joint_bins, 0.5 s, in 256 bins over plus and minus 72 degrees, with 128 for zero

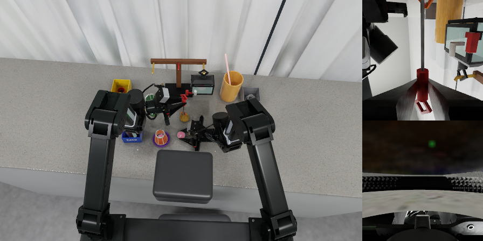R joints 18 150 61 51 -57 -36, 368 16 16, 14 92 -37, -99 15 -1, 33. L joints -9 149 71 77 69 3, 453 16 147, 22 -98 0, 98 22 0, 15. Camera -17 17 920, 45 1 -89, 2 -100 0

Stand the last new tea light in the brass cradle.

123 122 126 126 129 131 80 128 128 128 128 128 128 0
